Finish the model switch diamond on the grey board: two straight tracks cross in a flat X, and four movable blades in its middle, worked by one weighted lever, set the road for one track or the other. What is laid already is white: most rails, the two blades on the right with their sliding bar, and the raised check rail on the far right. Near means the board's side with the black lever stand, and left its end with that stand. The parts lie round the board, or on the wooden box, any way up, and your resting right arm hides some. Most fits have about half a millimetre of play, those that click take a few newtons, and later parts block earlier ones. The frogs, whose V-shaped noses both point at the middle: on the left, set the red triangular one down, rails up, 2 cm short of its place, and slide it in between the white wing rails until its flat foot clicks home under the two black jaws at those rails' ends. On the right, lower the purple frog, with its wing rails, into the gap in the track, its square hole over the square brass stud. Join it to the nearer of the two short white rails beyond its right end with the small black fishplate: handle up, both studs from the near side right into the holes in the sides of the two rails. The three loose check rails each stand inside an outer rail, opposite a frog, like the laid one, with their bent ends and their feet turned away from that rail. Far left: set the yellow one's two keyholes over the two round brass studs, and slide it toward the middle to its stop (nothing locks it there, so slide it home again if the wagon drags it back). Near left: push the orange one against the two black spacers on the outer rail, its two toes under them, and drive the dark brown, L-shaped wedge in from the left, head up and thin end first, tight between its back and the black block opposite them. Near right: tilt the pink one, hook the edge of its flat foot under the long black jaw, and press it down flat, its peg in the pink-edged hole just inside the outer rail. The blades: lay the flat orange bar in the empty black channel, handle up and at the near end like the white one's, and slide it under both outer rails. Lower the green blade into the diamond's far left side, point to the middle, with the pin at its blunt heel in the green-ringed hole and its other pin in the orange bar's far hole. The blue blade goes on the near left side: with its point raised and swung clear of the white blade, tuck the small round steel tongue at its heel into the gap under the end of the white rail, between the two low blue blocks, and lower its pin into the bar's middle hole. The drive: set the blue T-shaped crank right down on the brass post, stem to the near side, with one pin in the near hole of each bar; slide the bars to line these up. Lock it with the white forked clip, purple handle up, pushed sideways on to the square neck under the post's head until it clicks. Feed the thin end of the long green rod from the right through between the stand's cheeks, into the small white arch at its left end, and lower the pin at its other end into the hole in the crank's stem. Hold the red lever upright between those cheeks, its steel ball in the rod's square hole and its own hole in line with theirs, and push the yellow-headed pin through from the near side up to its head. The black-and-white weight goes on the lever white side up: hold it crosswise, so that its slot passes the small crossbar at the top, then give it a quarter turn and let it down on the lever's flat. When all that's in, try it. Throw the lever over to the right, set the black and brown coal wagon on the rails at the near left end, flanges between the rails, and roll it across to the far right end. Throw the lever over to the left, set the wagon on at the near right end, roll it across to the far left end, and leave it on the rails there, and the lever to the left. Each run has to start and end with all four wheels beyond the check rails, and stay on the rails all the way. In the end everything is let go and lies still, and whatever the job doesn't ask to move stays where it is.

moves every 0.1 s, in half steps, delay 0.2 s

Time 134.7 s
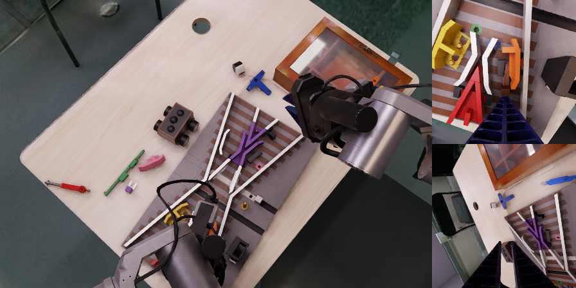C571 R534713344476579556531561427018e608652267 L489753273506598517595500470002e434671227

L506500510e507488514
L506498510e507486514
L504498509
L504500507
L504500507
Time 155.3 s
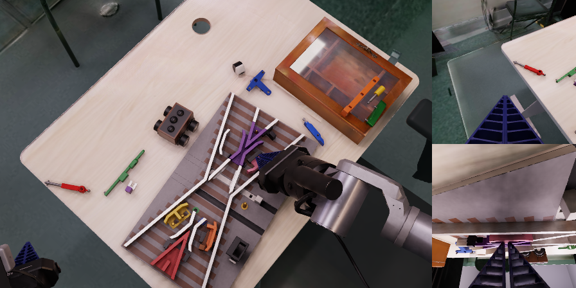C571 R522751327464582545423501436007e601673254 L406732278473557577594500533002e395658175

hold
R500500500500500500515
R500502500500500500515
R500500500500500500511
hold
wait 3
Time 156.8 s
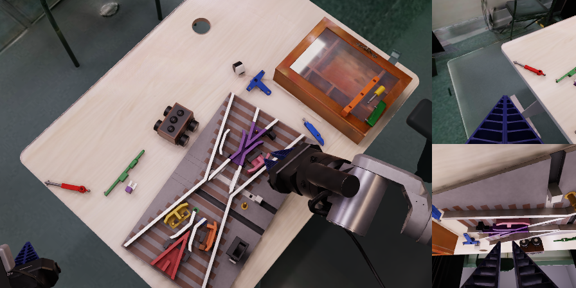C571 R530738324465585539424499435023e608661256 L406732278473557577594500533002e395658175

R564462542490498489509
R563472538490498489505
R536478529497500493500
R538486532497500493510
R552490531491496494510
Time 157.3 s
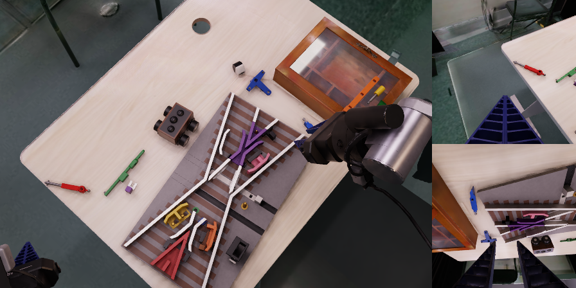C571 R544727332472591530426500432035e612643265 L406732278473557577594500533002e395658175

R569486545490498491506
R542492531495500495500
R540496530495500495500
R552502531490496491500
R560500541490500491500
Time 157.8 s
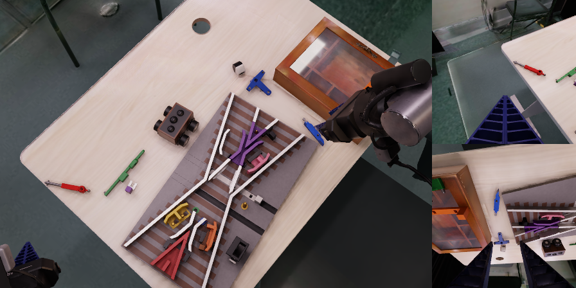C571 R556726339476595522429499429044e611639269 L406732278473557577594500533002e395658175

R537502527493500494500
R530508521493500494500
R527512517493498496500
R526512519493500496500
R521510515495500497500
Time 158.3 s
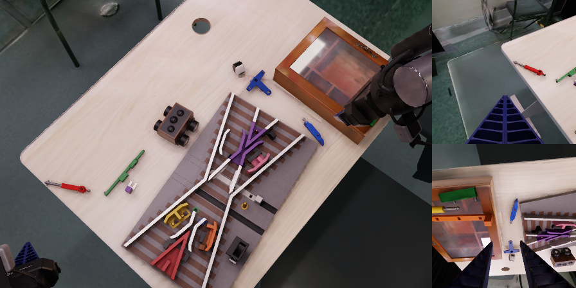C571 R567727346482597514431498428044e606642273 L406732278473557577594500533002e395658175

R516508512497500497500
R514506510
R513506507497500497500
R513506507
R512506509497500497500
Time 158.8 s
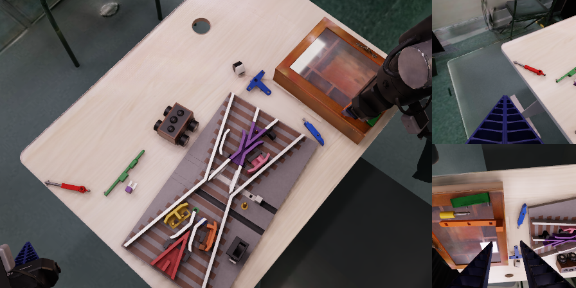C571 R571729348484598511431497428044e603644276 L406732278473557577594500533002e395658175

R513506507
R507504506
R504502501
hold
hold
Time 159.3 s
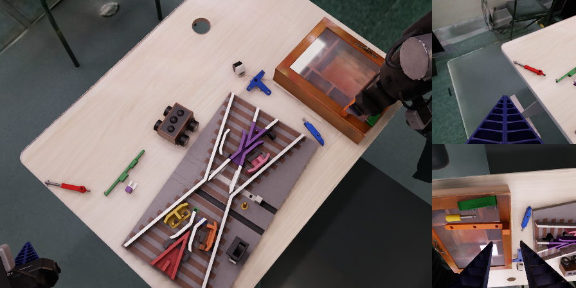C571 R573730349485599509431496428044e600646278 L406732278473557577594500533002e395658175

hold
R500508502500498500484
R498516501500498500484
R498520501500500500491
R497520503
R499514504
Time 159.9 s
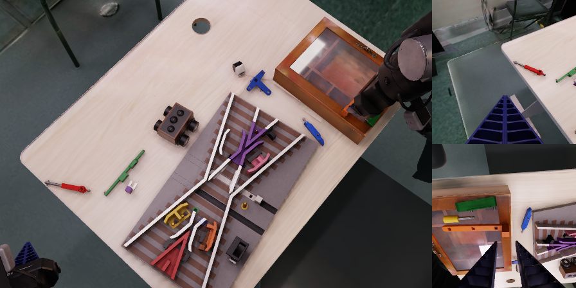C571 R572732349485599509432496427030e600647279 L406732278473557577594500533002e395658175

R497514503
R497516503501502502500
R495518503
R500518502
R500516502
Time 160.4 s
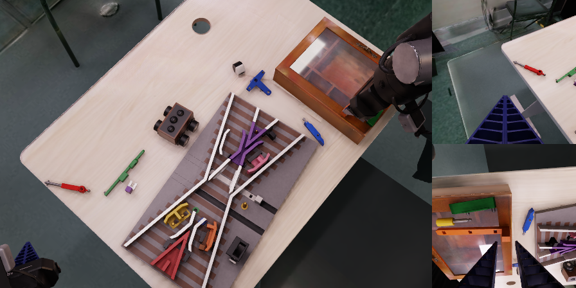C571 R572736350484598509431496427030e598649279 L406732278473557577594500533002e395658175

R500508502
R500508502
R499512504
R498510501
R500506502
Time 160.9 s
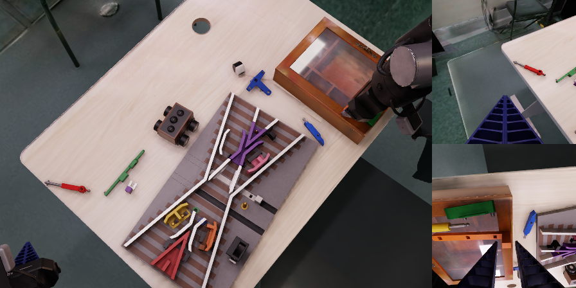C571 R571739350484598509431496427030e597651279 L406732278473557577594500533002e395658175

R500504502
R500504502502500500470
R500500502502500500470
R502500500500500500483
R502500499500500500487
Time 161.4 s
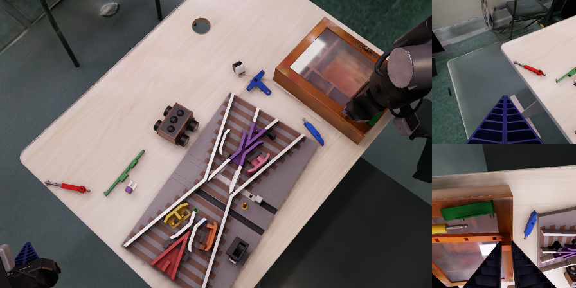C571 R571740351484598510432496427014e597651279 L406732278473557577594500533002e395658175

R502502499500500500487
R500500500500500500487
R502500500
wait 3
R500480500
R500460500
R494446490499490496490
R486444474497480493490
R481450467496470491490
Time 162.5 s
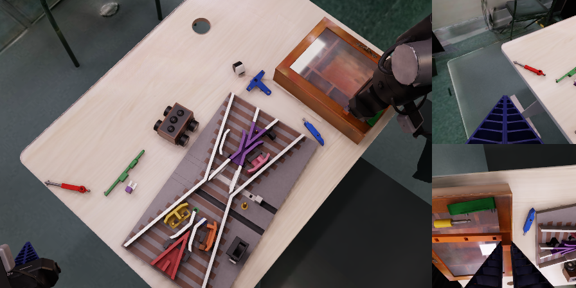C571 R571734350485599509433497426014e598648279 L406732278473557577594500533002e395658175

R482458465494466490490
R476464461494464490490
R475466459494464490490
R474470453492464490490
R473472450492464492490
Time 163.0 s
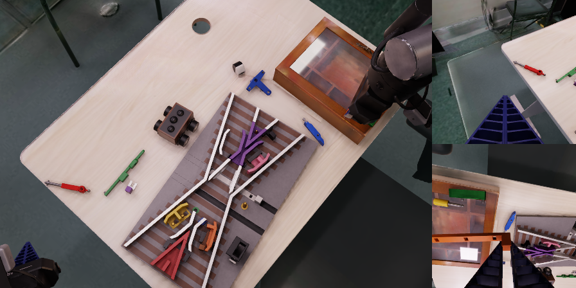C571 R566724340493600500457497410014e601642279 L406732278473557577594500533002e395658175

R470476446491464494490
R470480444491464494490
R469484441491462494490
R469486441491464494490
R467490439489464495490
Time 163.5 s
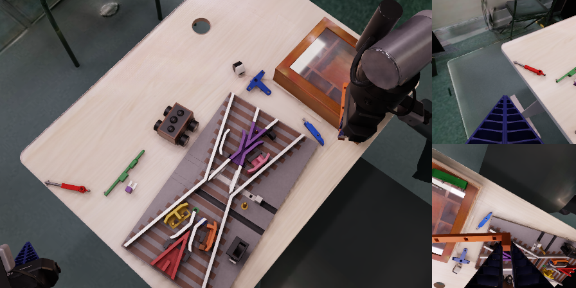C571 R560718326501600491488491401014e601639280 L406732278473557577594500533002e395658175

R467492439489464495490
R466498436486464497490
R466502436486462497490
R466506436486464499490
R465508438486464499490e480500516
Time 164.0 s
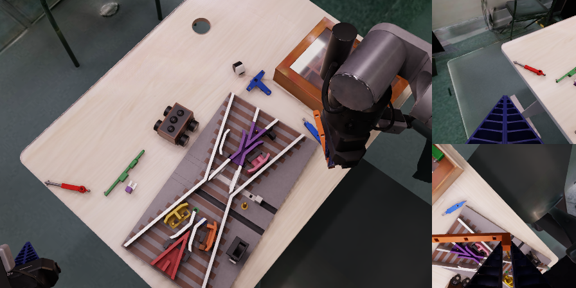C571 R552717310509598481519480404014e598640282 L406732278473557577594500533002e395658175

R469510441486464499490e475498519
R470514444486464499490
R471518442484466500490
R472522444484466500490
R475526451485466501490e467510517
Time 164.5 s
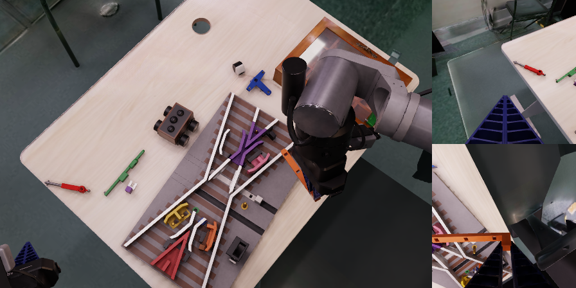C571 R544721294517595472547467418014e591643286 L406732278473557577594500533002e395658175

R474528453483466502490e463506518
R479530458483466502490
R482532463483470502490
R491522477489482502490
R493520486494490501490e483492510
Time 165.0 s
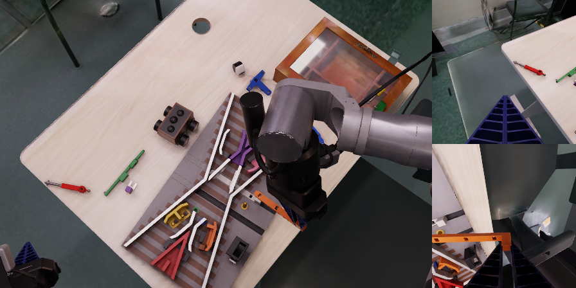C571 R538728282525590464570458442014e583648290 L406732278473557577594500533002e395658175

R495522488496492501490e485488511
R498520491498494500490
R496516491498496500490
R494514492
R496512493498496501490
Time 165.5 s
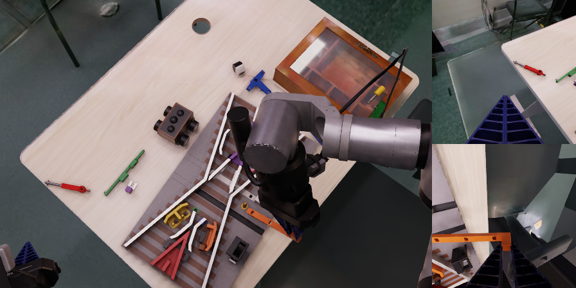C571 R537733279527589462573456448014e578650291 L406732278473557577594500533002e395658175

R496512493e488492507
R497514493498496500490e488490507
R499510498
R497506497
hold
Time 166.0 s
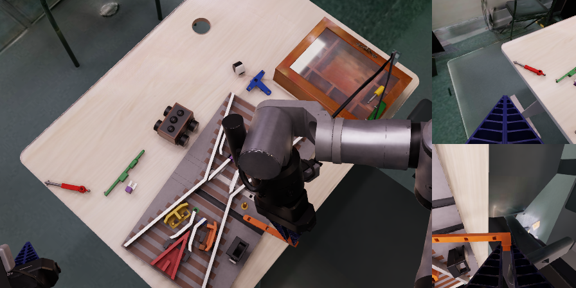C571 R536736277527588461575455451014e576650292 L406732278473557577594500533002e395658175

hold
hold
R495502503
R493506504
R491508504
R493508504
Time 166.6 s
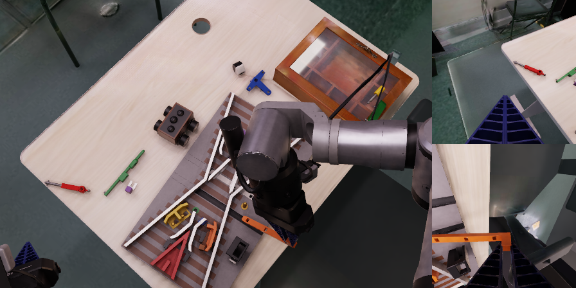C571 R535737278527588462575455451014e575651292 L406732278473557577594500533002e395658175

R490506506
R490506506
R490506506e488492507
R492508506e488490507
R492506506
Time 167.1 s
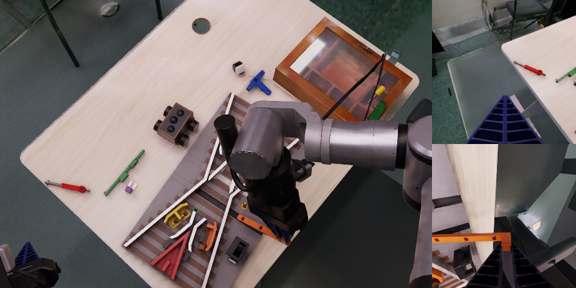C571 R533739279527588462575455451014e572652292 L406732278473557577594500533002e395658175

R493506503
R493506504
R491508504
R493504503
hold
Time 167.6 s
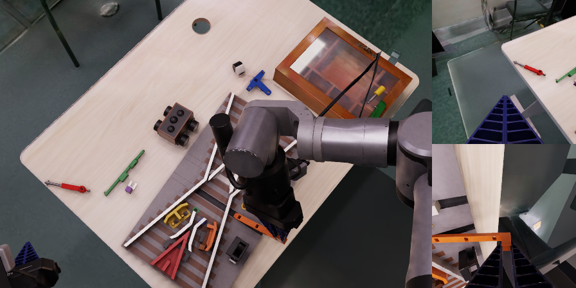C571 R531740280527588462575455451014e570651293 L406732278473557577594500533002e395658175

R500506500503500507490
R502512499505500512490
R505510495504500509490
R503510497504500507490
R503512497506500510490
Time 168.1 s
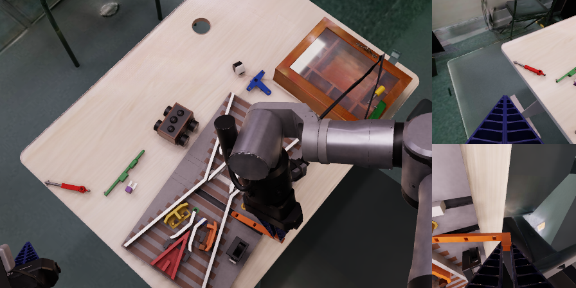C571 R531742280523591464577461450013e573651292 L406732278473557577594500533002e395658175

R505512497504500509490
R505512495504500507490
R505514497506500510490
R505512495504500509490
R505512495504500507490
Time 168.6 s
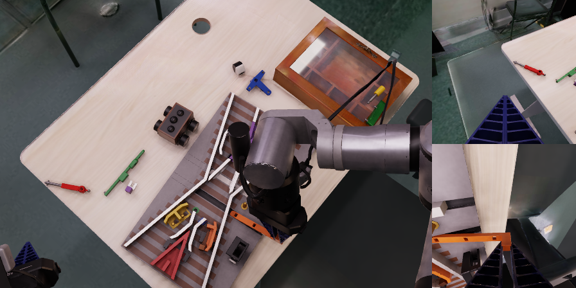C571 R531745280515594469580470448013e578650291 L406732278473557577594500533002e395658175

R505514495506500508490
R503512495506500508490
R500500500500500500490
R500500500500500500490
hold
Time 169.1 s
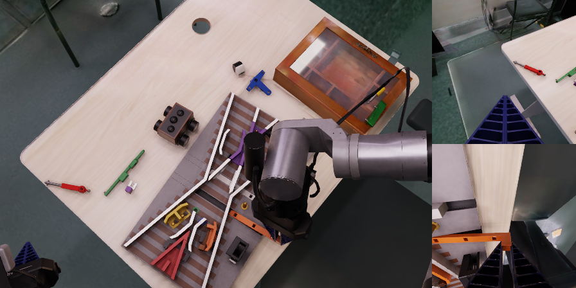C571 R532747280510596473581477447013e583650289 L406732278473557577594500533002e395658175

R503502497
hold
hold
R505498497
R505496495497502497490
R505496495
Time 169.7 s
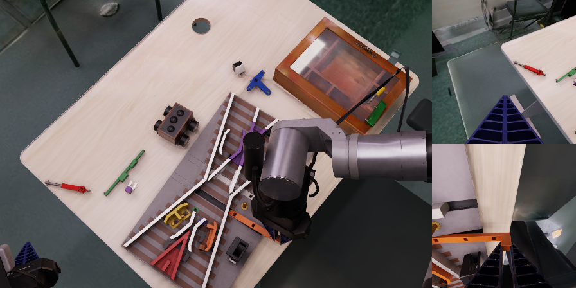C571 R532747280510596474582477447013e583650289 L406732278473557577594500533002e395658175

R505496497
R505496497
R502498499
R502504499500500502490
R502508499503500505490
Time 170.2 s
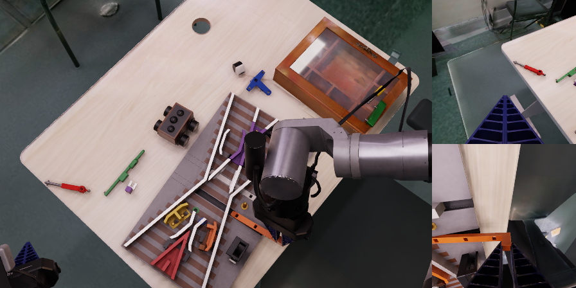C571 R532747279510596473581476447013e584649289 L406732278473557577594500533002e395658175

R503510497504500507490
R503510497504500507490
R503510497504500507490
R503510497504500507490
R503510497504500507490
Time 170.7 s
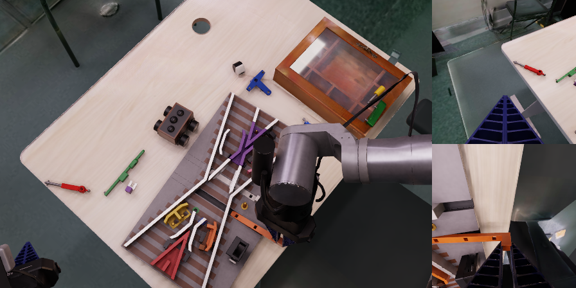C571 R533749279505597476582483446013e586649287 L406732278473557577594500533002e395658175

R503510497504500507490
R503510497504500507490
R505510497504500507490
R505510497504500507490
R505510497504500507490
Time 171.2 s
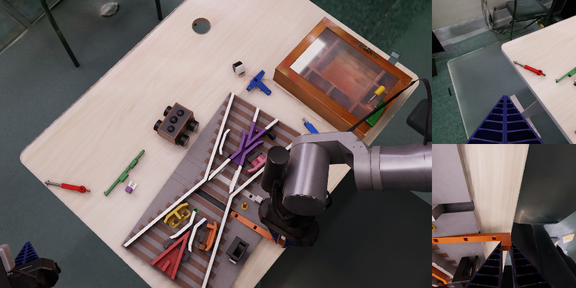C571 R533752279498598481583491445013e590648285 L406732278473557577594500533002e395658175

R502506499
hold
R498500501
R495500503
R493500504
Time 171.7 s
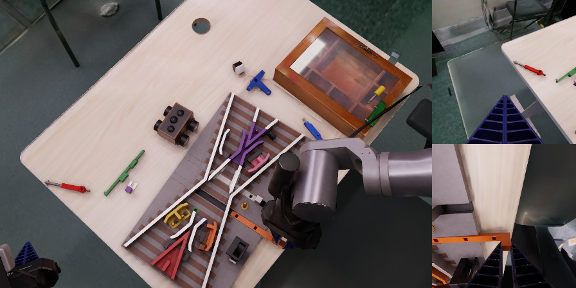C571 R533753278495598483583495445013e592648284 L406732278473557577594500533002e395658175

R490500506
R490502506
R490500506500500502490
R490500506
R488500507
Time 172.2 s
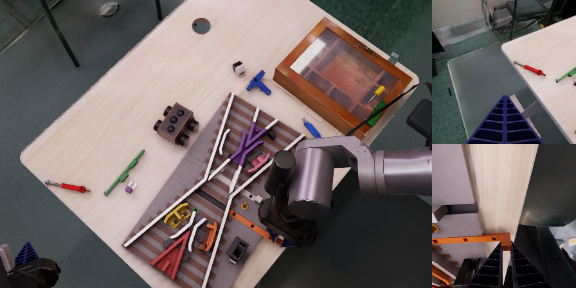C571 R531754280495598483583495445013e591649285 L406732278473557577594500533002e395658175

R490498506
R496498501
hold
hold
R493498504501500502514
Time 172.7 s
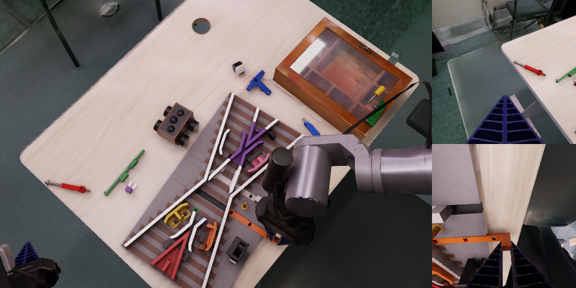C571 R530754280494598483583495445013e590649285 L406732278473557577594500533002e395658175

R490498508501500502508
R488500507500500500505
R487500509
R487498509
R489498510
R487500509
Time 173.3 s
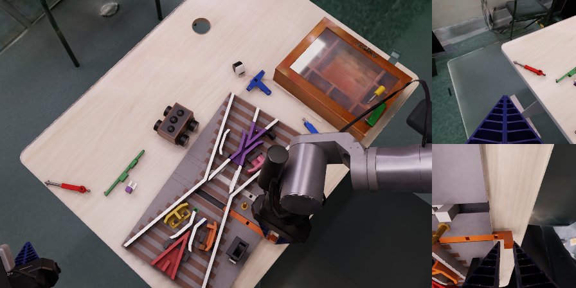C571 R528754282494598483583495445021e588650286 L406732278473557577594500533002e395658175

R487500509
R490498508
R490498508
R487500509
R487500509
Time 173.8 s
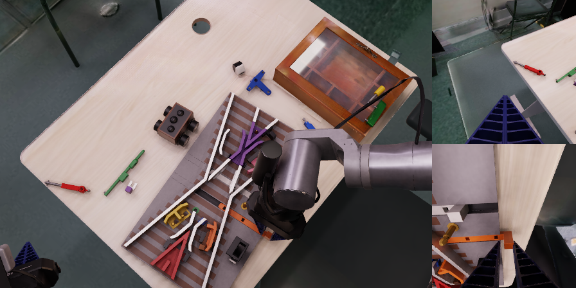C571 R525754284494598483583495445021e586651287 L406732278473557577594500533002e395658175

R487498509
R487498509
R490498508
R490500508
R487500509
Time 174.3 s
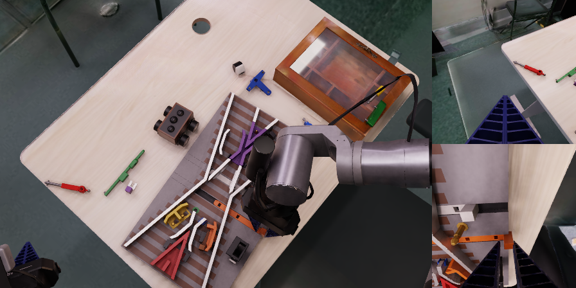C571 R523754285494598483583496445021e584652287 L406732278473557577594500533002e395658175

R487498509
R489498510
R487498509
R488498507
R488498507
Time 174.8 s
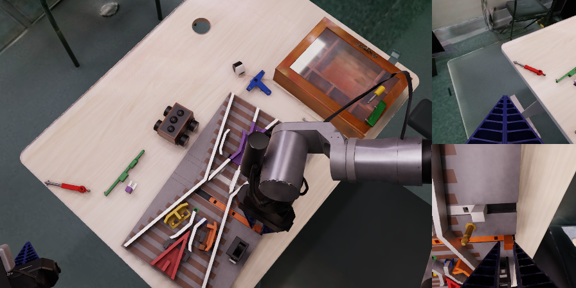C571 R520754287494598483583495445021e581653288 L406732278473557577594500533002e395658175

R487500509
R487500509
R489498510
R490498508
R488498507
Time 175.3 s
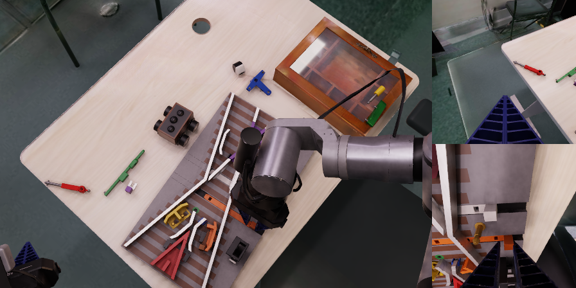C571 R517754289494598483583495445021e579654289 L406732278473557577594500533002e395658175

R488500507
R487500509
R489498510
R492498506
R495498505
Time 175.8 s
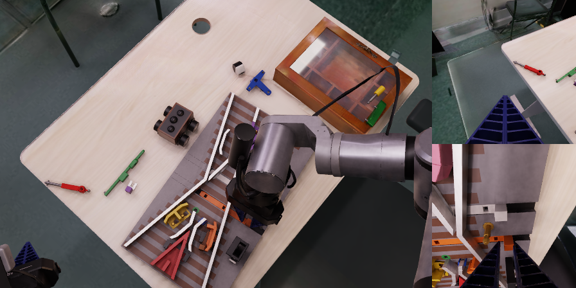C571 R515754291494598483583495445021e577655289 L406732278473557577594500533002e395658175

R495498503
R493498504
R495498503
hold
hold
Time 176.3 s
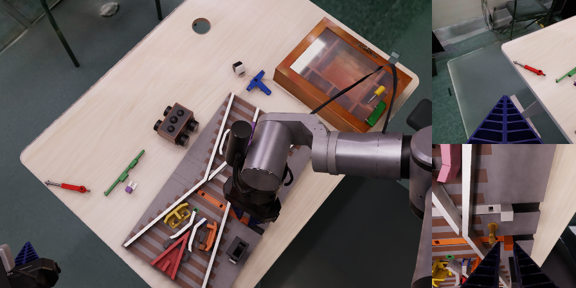C571 R514754292494598483583496445021e575655290 L406732278473557577594500533002e395658175

hold
R500498502500500500514
R500500502500500500513
R500500500500500500508
hold
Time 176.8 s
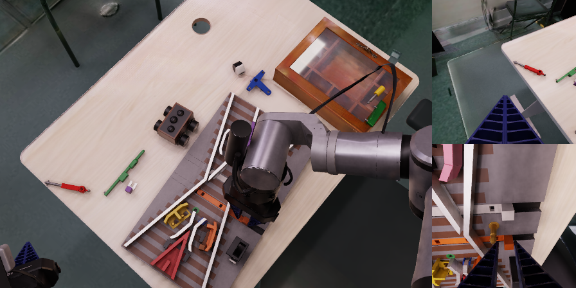C571 R514754292494598483583496445033e576655290 L406732278473557577594500533002e395658175

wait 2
R501480502
R503458507
R515438524504500499500
R529430532507500497500
R544442539509500496500
